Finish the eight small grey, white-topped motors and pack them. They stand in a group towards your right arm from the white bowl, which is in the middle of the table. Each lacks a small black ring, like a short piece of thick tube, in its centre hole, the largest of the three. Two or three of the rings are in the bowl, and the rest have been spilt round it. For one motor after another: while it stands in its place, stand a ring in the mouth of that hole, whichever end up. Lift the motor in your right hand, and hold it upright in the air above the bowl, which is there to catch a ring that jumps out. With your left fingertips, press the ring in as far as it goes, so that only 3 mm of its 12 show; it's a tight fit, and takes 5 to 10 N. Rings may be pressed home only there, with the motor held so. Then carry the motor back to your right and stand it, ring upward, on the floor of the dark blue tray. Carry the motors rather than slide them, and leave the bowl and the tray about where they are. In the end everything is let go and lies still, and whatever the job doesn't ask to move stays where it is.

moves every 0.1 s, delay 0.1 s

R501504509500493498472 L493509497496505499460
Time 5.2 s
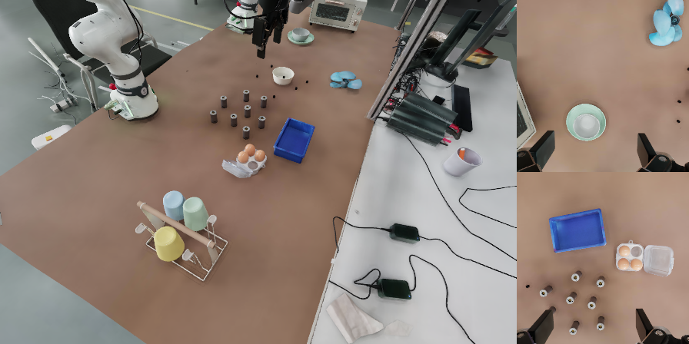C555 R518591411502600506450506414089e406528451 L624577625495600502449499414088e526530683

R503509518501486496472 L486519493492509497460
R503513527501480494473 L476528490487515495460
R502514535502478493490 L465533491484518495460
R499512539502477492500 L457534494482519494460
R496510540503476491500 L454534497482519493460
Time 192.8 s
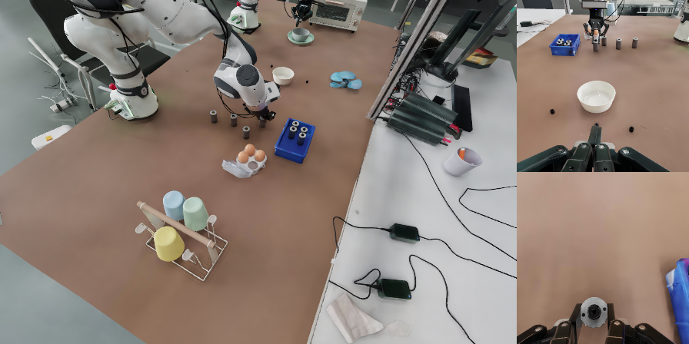C555 R521683447521586546592499460031e419549416 L566647601469550419407500536000e491542647

R492434505499500502490
R495445519499500503490
R499457532499500503490
R506473551499500503490
R512484565500500503490
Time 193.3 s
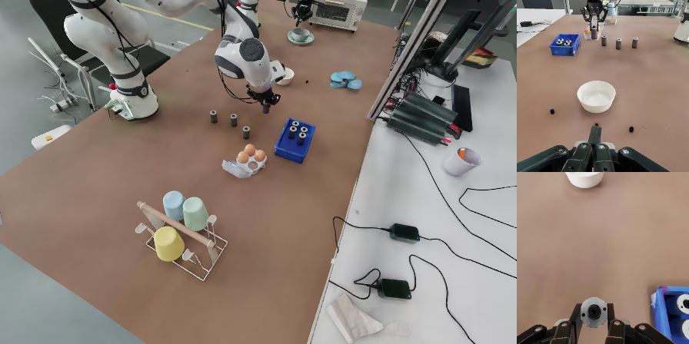C555 R524666452521586547593498463031e414541423 L566647601469550419407500536000e491542647

R517491576500500503490
R521493580500500502490
R524495579500499501490
R526497577
R528498576500499501490 L497499489498500501500
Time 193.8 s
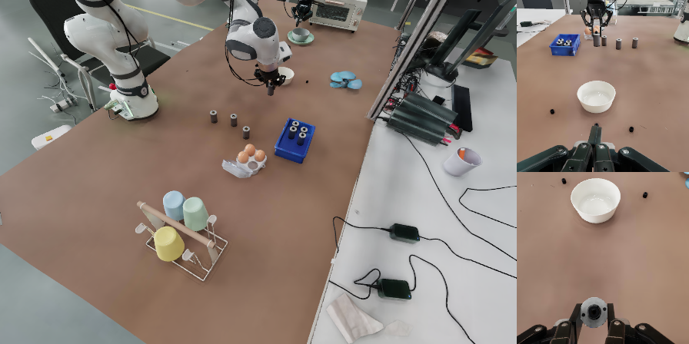C555 R530663482517586547594499466031e423541432 L566647601469550419407500536000e491542647

R530500576 L494498478495501502500
R531501574501499501490 L488498459491502504500
R531502572 L484497445489503506500
R529501566501499501490 L480494430485505507500
R528501562 L481490422483505509500
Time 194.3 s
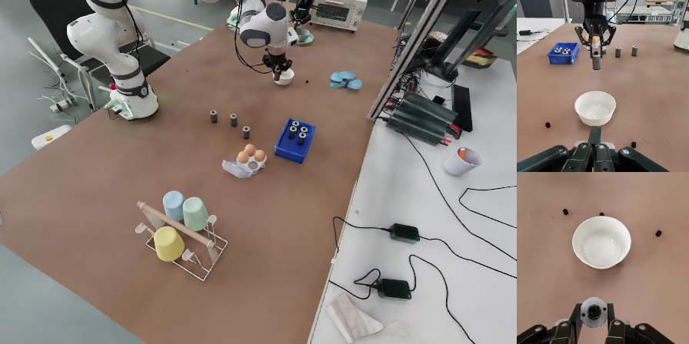C555 R539664515515587547595499470031e436547444 L561648588466543416407500538000e491544645

R526500555501499500490 L482486420481505510500
R523499549 L484483422480505510500
R520498542 L486482429481505510500
R518497537501500502490 L488484435483505509500e528512488
R516496530 L489489443485504507500e525516486
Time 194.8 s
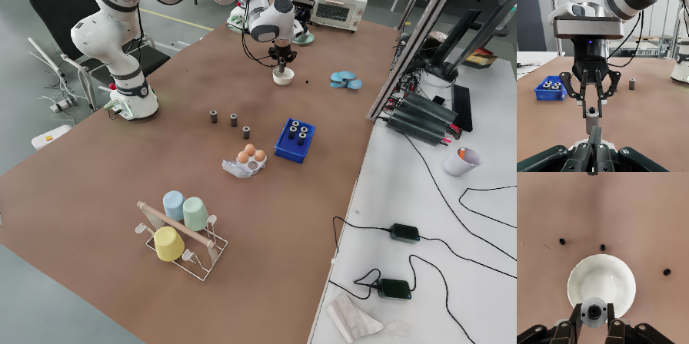C555 R546665533515587548596498472031e444553453 L554646562459524412409500542000e496548641

R514496526 L491494447487504506500
R511495519 L493503456488504506500
R509495514 L494512463490504505500
R506495508 L498520474493503504500
R504495503 L501523482495503503500
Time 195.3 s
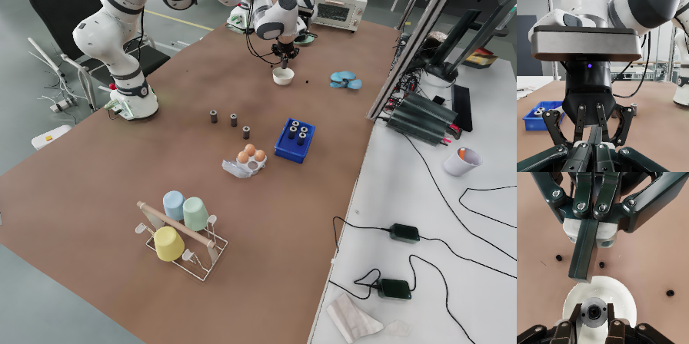C555 R549666542515586548596499473031e448558458 L549646545455509411411500545000e501554636

R502494501 L502519488496503503500
R501494500 L503513491496502503500
R501494501 L503505493496501502500
R501494501 L503500494497501502500
R501494501 L502497495497501502500
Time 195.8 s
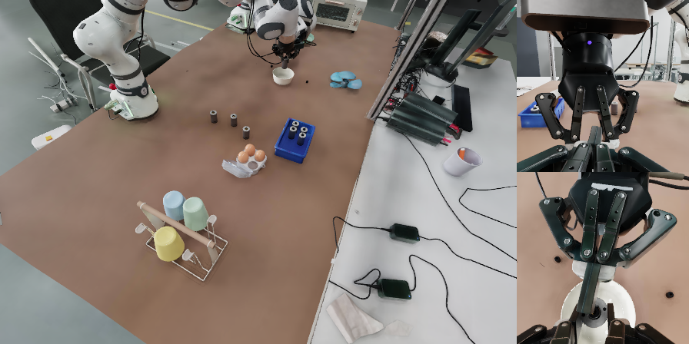C555 R550666542515586548596499473031e448558458 L549653543454507411411501546000e503561631

R501494501 L502496495497501503500
R501494501 L502496496497501503500
R501494501 L502496496497501503500
R500496501 L502496496497501503500
R499497501 L502496496497501503500
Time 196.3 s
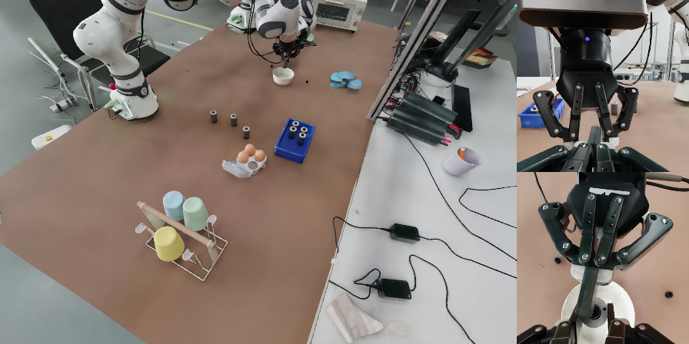C555 R550665542514587548596500472031e448558458 L549653542454507412411501546000e503561631

L502496496497501503500
L502498497498501502500
L502499498
hold
hold
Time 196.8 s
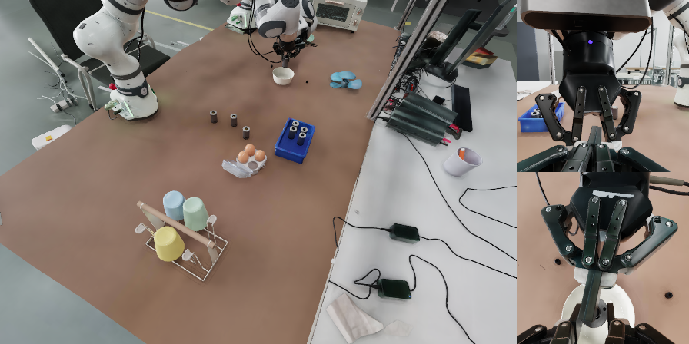C555 R551665542514587548596501472031e448558459 L549652542453504412412500547000e505562630

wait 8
L500502500
L500503500
L500505500
L500506500
L501506499
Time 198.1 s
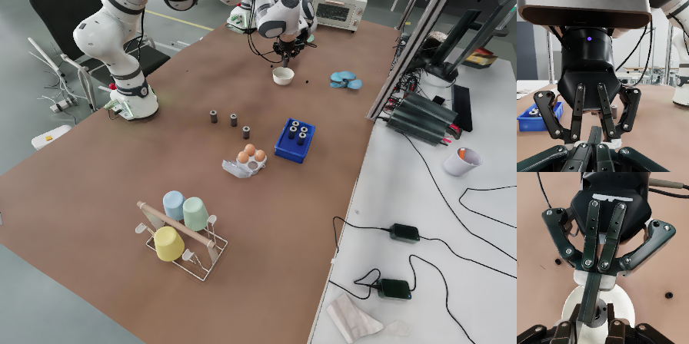C555 R550664542514587548596501472031e448558459 L549653541453504412412500547000e505563630

L502506499
L502506499
R499500498 L503507499
R499500498 L502508499
L502509499e498512493
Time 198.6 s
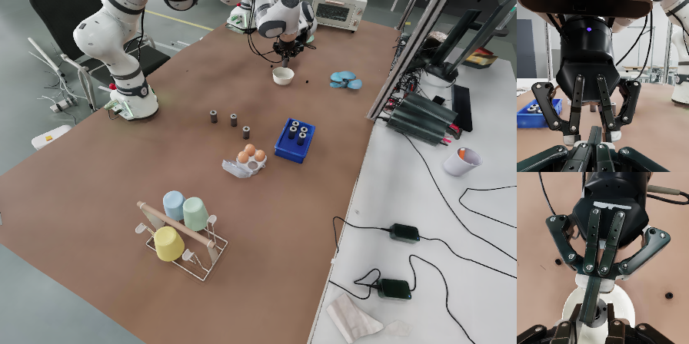C555 R550664543514587548596501472031e448558459 L549656541452505412412499548000e505564629

L502512500e498514492
L502516500
R500499498 L502520501
R501498498 L502524501
R502497499 L503527502
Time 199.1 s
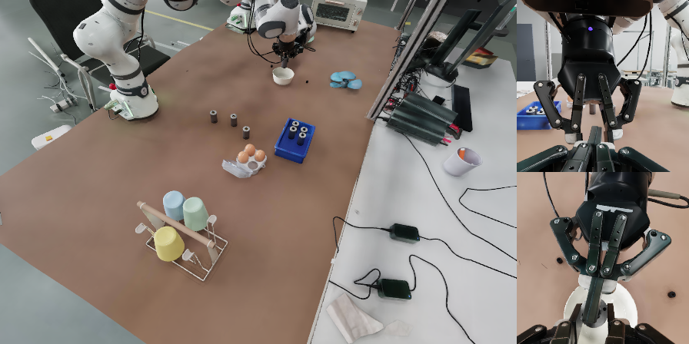C555 R549665542513587548596501472031e448558458 L548658541452502412412499548000e505568627

R503496499 L503528503
R503495500 L504529503
R504494500 L505532504502498497500
R505493501 L505535505503498497500e499522490
R506491502 L506537506503498496500e497523490
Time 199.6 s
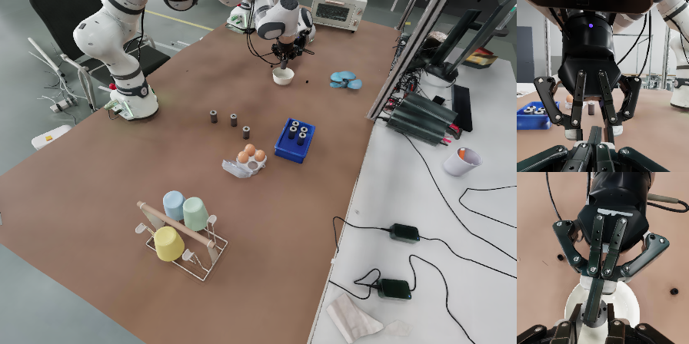C555 R549667542512587547596502472031e448558458 L547659540451499413413498549000e506571626

R506490503 L506538507504498496500
R506490503 L506540507506498495500
R507488504 L506542508507498495500
R508487504501500497490 L506544508507498495500
R509486505502500497490 L506542508507497495500
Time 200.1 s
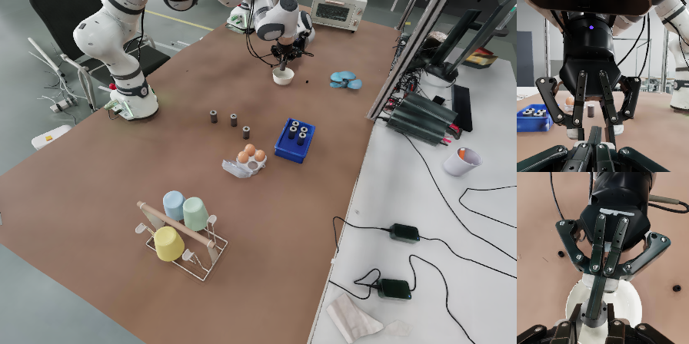C555 R548668541512588547596502472031e448558458 L547661540451496413413499549000e506574624

R510485506502500497490 L507542509507497495500e495521492
R510484506502500497490 L507541509507497495500e495520492
R510484506502500497490 L507540509507498495500
R510484506502500497490 L507540509508498495500
R510484506502500497490 L507540509509498494500
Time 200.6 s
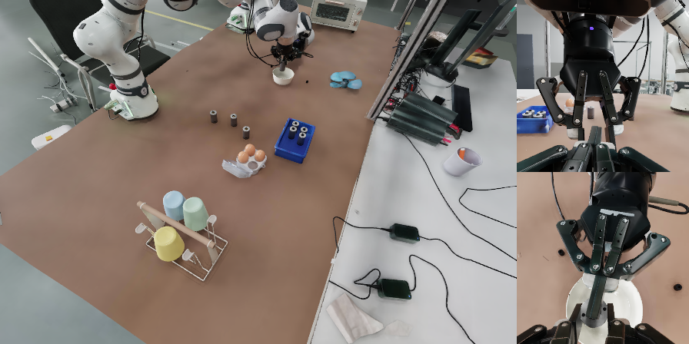C555 R548669541511588547596502472031e448558458 L547661540451495413413499549000e506575624

R511483506502500497490 L507540509509497494500
R511483506502500497490 L507540509509497494500
R510484507502500497490 L507541509509498494500
R509485507502500497490 L506541509509498495500
R509485507502500497490 L506541510509498495500
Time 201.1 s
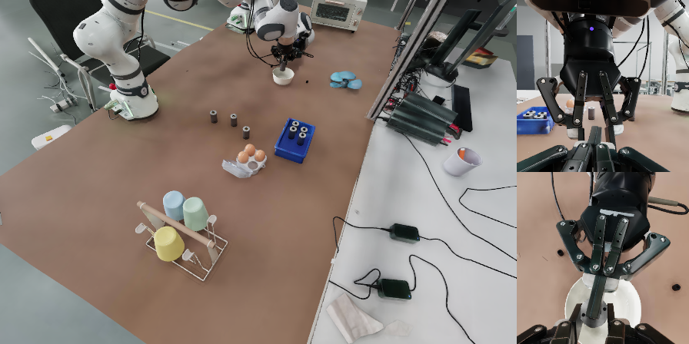C555 R548668540512588547596502472031e448558458 L547661540451494413413500549000e506575624

R509485507502500497490 L506541510509498495500
R509485507502500497490 L506542510509498495500
R509485507502500497490 L505532510509498495500
R508486506502500498490 L505523509510498494500
R506488506 L503515509510498494500
R503491505 L500509509511498495500
R499495505 L496503509511498496500
R497499504 L494498508511498497500
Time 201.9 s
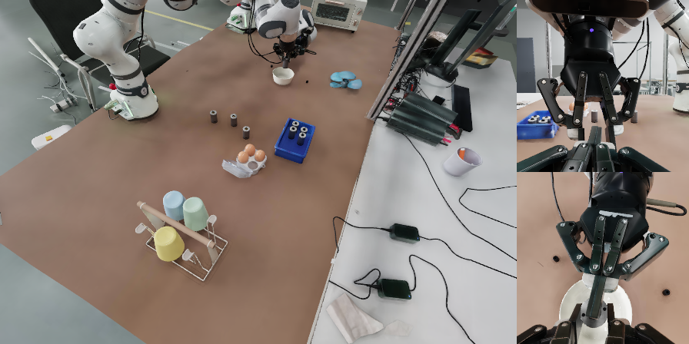C555 R551664541514587547596499472031e448558458 L550657541451495413413502549000e505574624

R496503503 L494490509511498497500
R496507501 L494482509510497497500
R495510486 L498479520512496497500
R494515472 L502476530513495497500
R492519449499502503490 L508481551515494496500
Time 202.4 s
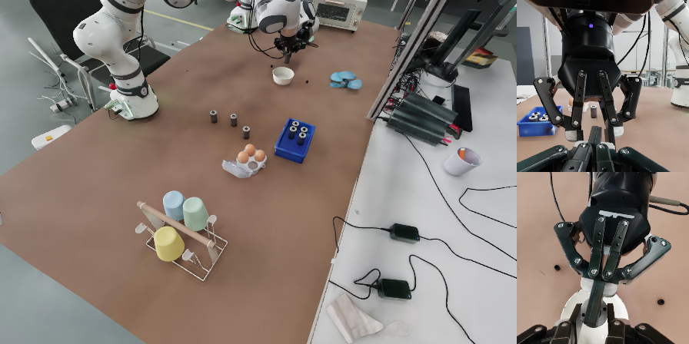C555 R553658543517586549596497472031e446556457 L551651544451505413413502549000e500566628

R489523431499502504490 L514485567516493495500
R485526414499502505490 L517489579517492495500e490446540
R481526407499502506490 L517491584517491495500e491447542
R479524404500501506490 L514491580515492496500
R478523405500501506490 L510491575513493496500
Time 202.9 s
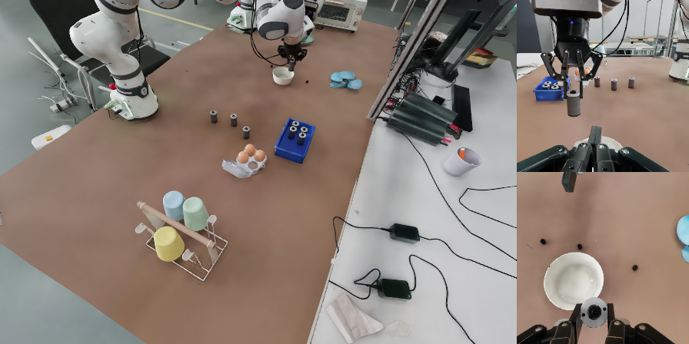C555 R556657519519586548595495469031e443554447 L559649566457527414410500544000e496556634

R477521408500501506490 L507494567512494496500
R478521410501502505490 L506497560511495495500
R478520412501502505490 L504499552509496496500
R479520413501502505490 L503499546508496496500e492479523
R479519414502502505490 L501500539507497497500e493481520
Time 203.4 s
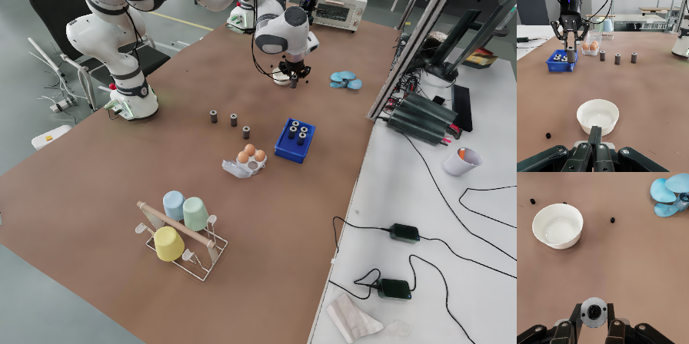C555 R555657483520586546594495467031e435551434 L566647589465543417408499539000e492549640

R481518415502502505490 L500500534506497497500
R483517418503502505490 L498500526504498498500
R486516421503502505490 L497501521503499499500
R489517427504501504490 L495501515
R491520432504501504490 L495501511
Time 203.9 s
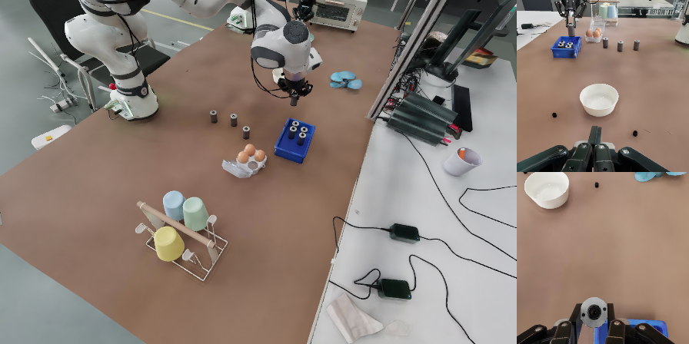C555 R552656450521587544593496464031e429550424 L568647599468549419407499536000e490547642

R492523440504501504490 L494501508
R494527446505501504490 L494501507
R495535456506501503490 L494501507
R496542463506500503490 L494501507
R496550477506500503490 L494501507
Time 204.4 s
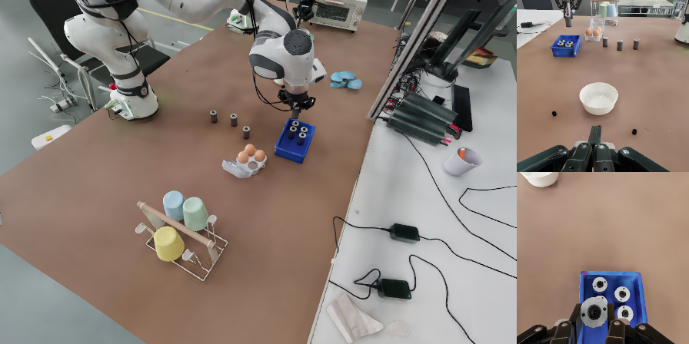C555 R551653427522588542592495462031e427552419 L568647599468550419407499536000e490547642

R495554488505499504490 L495500506
R495553496505499504490 L495498503
R495549499504499503490 L497497501
R495543498503499503490 L499496499
R495539497502499503490 L500497499
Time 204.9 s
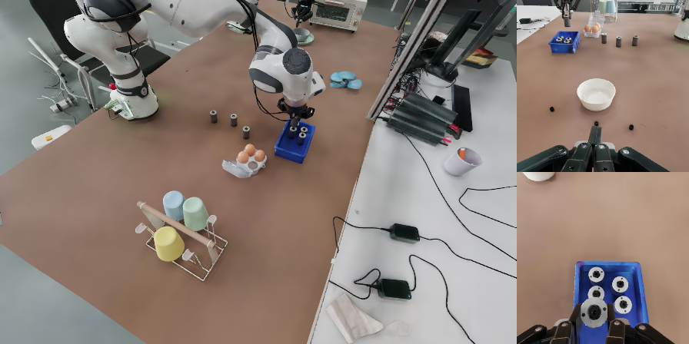C555 R552660424521587545592497462031e428557416 L567648601469551420407499536000e489546644

R495536496501500503490 L500497499
R495535496501500503490 L500497499
R495535496501500503490 L500497499
R494535497501499503490 L500497499
R494535497501499503490 L500497499
R494535497501499503490 L500497499
R494535497501499503490 L500497499
R494535497501500503490
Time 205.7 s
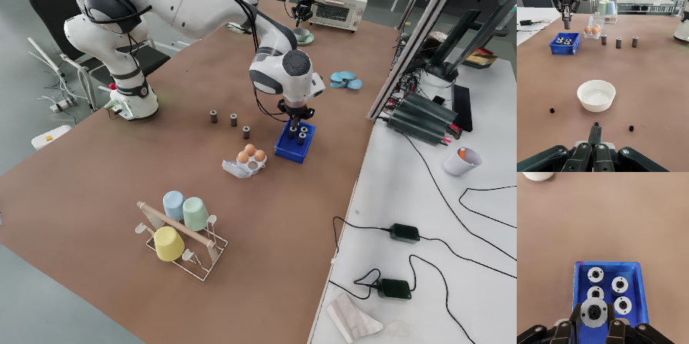C555 R552661424521587545592497462031e429557415 L566647601469550420407499536000e490545644

R495532497502500503490
R498524498
R499515499
R500510498
R499509499
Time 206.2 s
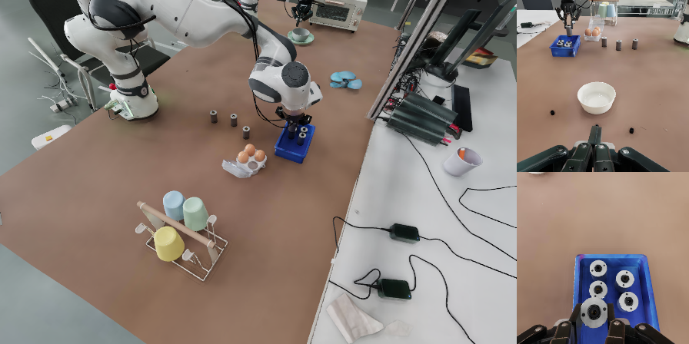C555 R551667423520586546592499462031e430560414 L566646601468550419407499536000e491544645

R499509499
R498509499
R498510499
R498510499
R497510499
R497510500
R497510499
R497510500
R497510499
R497510499
R497510499
R497510499
R497510499
R498510500
R498507500
R500504500
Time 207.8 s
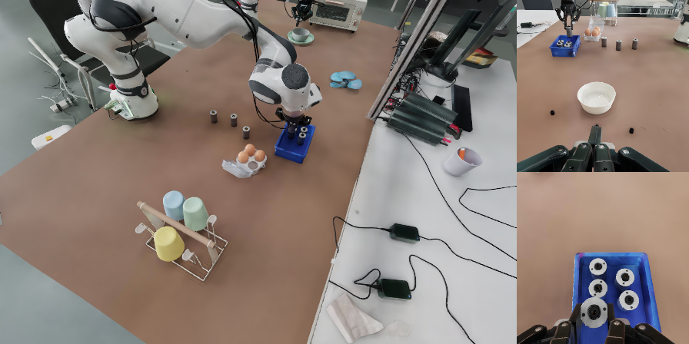C555 R550668423519586547592500462031e431561414 L566646601468550419407499536000e491544645

hold
hold
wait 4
R499507499
R500512499
R501521500
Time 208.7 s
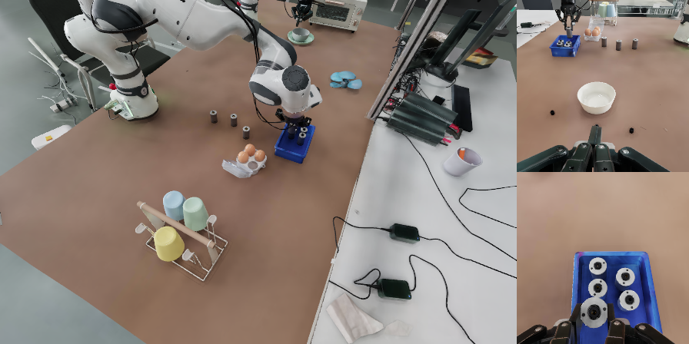C555 R550670423519586547592500462031e431562414 L566646601468550419407499536000e491544645

R503527501
R504529501
R505527501
R505522500
R504517499
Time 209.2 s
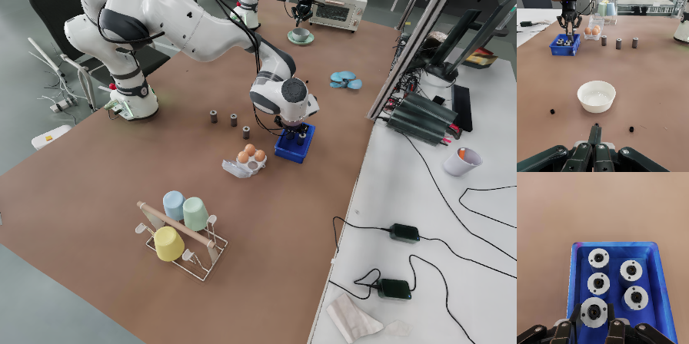C555 R550679424518586547593501463031e434566413 L566647601468550419407500536000e490544645

R504513498
R503510498
R503509499
R503509499
R503508499
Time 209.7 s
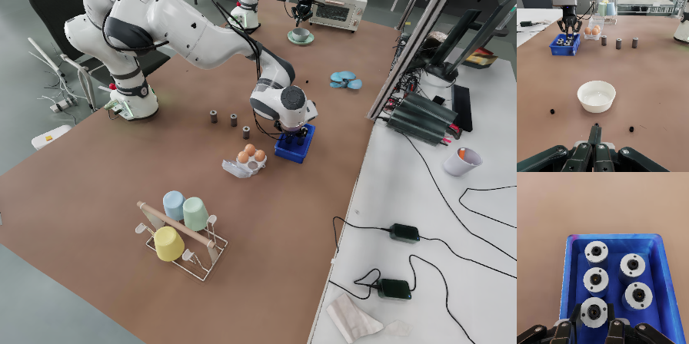C555 R550684423518586547593501463031e435570412 L566647601468550419407500536000e490544645

R501505498
R500503497
R500501497
R500501497
R500501497
R500501497
R500501497
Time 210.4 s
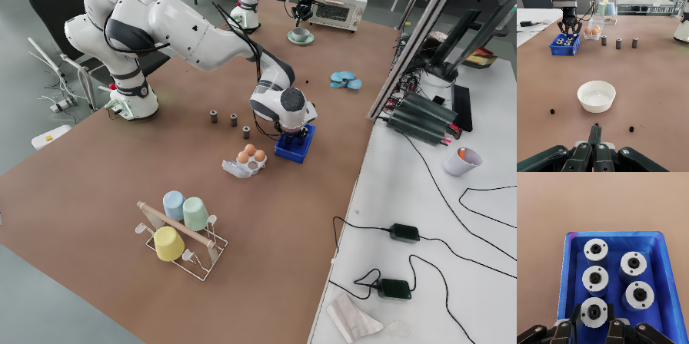C555 R551686423518586547593501463031e436570412 L566647601468550419407500536000e490544645

R499501498
R498501499
R498501500
R498501500
R498501500
R498501500500500500514
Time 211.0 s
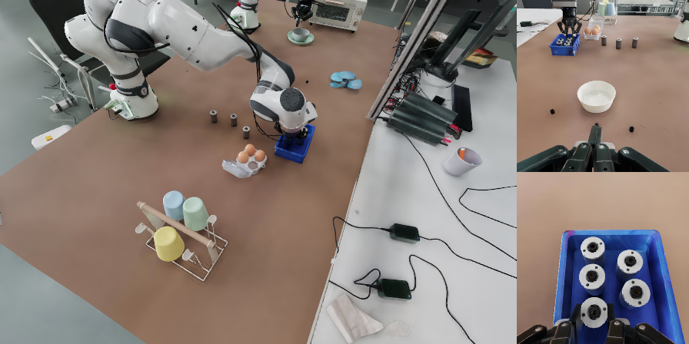C555 R551686423519586547593500462031e436571412 L567647601468550419407500536000e490544645

R498501500500500500508
R498501500500500500508
R497501501
R497500502
R498499503
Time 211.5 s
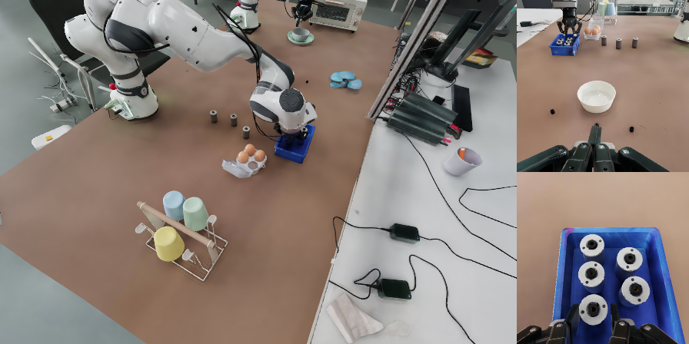C555 R551686422519587546592500462039e435571412 L567647601468550419407500536000e490544645

R499498503
R499498503
R499498503
R499498503
R500498503
R500498503
R497488502
R495479502
R495463503
R494449504
R491445517
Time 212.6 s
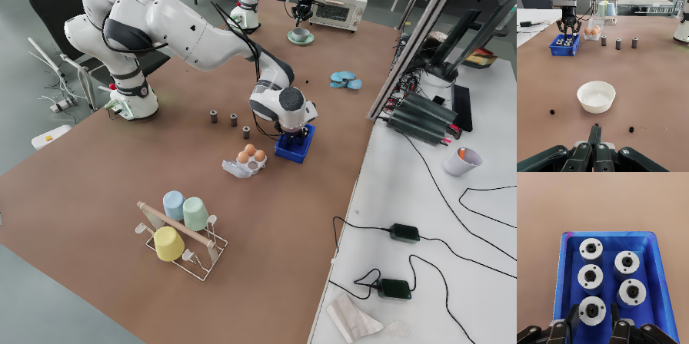C555 R552683422521586547592498462039e434569412 L566647601468550419407500536000e490544645

R489447529
R487460551500501503500
R486473567501501504500
R484484581501502503500
R485491588501503503500
